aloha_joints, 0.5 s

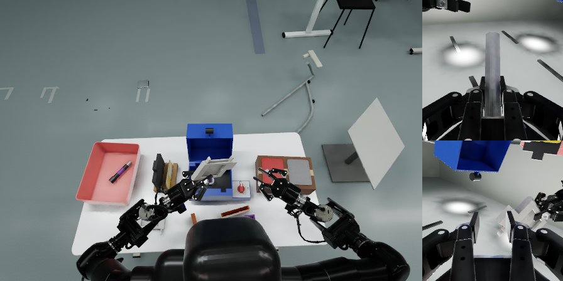R joints 19 -65 36 102 61 37 -20, 367 -186 274, 59 81 2, -79 58 -17, 37. L joints -18 27 -46 -101 -56 -23 22, 356 13 319, 43 -84 32, 90 43 -9, 19. Camera 32 2 1157, 49 -1 -87, -3 -100 -1
[-0.323, 0.472, -0.807, -1.757, -0.975, -0.401, 0.376, 0.22, 0.333, -1.142, 0.627, 1.774, 1.070, 0.653, -0.344, 0.43]

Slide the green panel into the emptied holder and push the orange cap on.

[-0.381, 0.656, -0.865, -1.740, -0.553, -0.532, 0.398, 0.00, 0.455, -1.228, 0.672, 1.591, 0.603, 0.636, -0.338, 0.44]
